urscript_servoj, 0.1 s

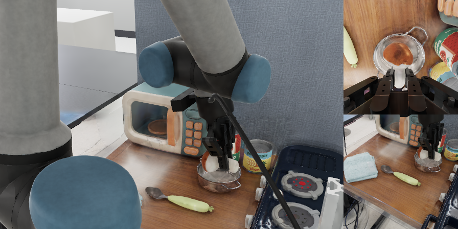R joints -197 -83 135 -144 -104 -102, 409 -50 62, -3 -25 -97, 100 -10 0, 16. Camera -267 -222 479, 83 37 -41, 41 -91 0
servoj([-3.4451, -1.4554, 2.3522, -2.5181, -1.8112, -1.7847])
rq_move(208)

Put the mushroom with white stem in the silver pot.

servoj([-3.4460, -1.4155, 2.3686, -2.5716, -1.8119, -1.7851])
rq_move(254)
